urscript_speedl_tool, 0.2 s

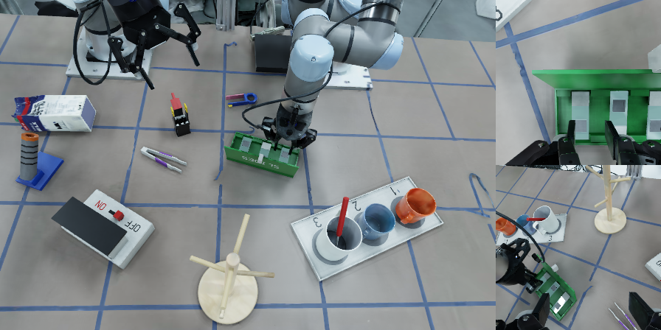R -98 436 438, 44 82 -38, -86 25 -45, 88. L 151 703 473, 0 100 -1, -96 0 27, 36. Camera 772, 7 86 51, 100 -8 0

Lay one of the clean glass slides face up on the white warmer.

speedl(in_tool([0.000, 0.000, 0.000, 0.00, 0.00, 0.00]), a=5) # right
rq_move(0) # right
speedl(in_tool([-0.005, 0.001, -0.003, 0.00, 0.00, 0.00]), a=5) # left
rq_move(151) # left
